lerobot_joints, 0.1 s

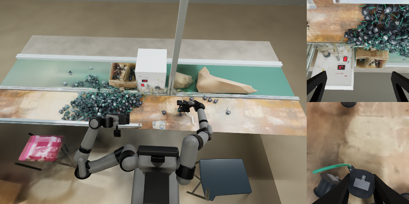R joints -31 27 -21 -58 -14 -11 -78, 534 -185 26, -3 58 -81, 100 5 0, 31. L joints 49 80 111 -138 23 -67 -92, 278 257 347, 56 0 -83, -2 100 -1, 89. Camera -178 6 1326, 51 4 -86, 6 -100 -1
{"right_j1.pos": -30.6, "right_j2.pos": 27.2, "right_j3.pos": -20.7, "right_j4.pos": -57.9, "right_j5.pos": -14.5, "right_j6.pos": -11.0, "right_j7.pos": -77.9, "right_grip.pos": 34, "left_j1.pos": 48.6, "left_j2.pos": 79.5, "left_j3.pos": 111.3, "left_j4.pos": -138.4, "left_j5.pos": 22.6, "left_j6.pos": -67.4, "left_j7.pos": -91.6, "left_grip.pos": 99}

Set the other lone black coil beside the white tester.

{"right_j1.pos": -30.2, "right_j2.pos": 25.8, "right_j3.pos": -19.6, "right_j4.pos": -56.0, "right_j5.pos": -15.8, "right_j6.pos": -12.5, "right_j7.pos": -77.5, "right_grip.pos": 29, "left_j1.pos": 48.6, "left_j2.pos": 79.5, "left_j3.pos": 111.3, "left_j4.pos": -138.4, "left_j5.pos": 22.6, "left_j6.pos": -67.4, "left_j7.pos": -91.6, "left_grip.pos": 99}
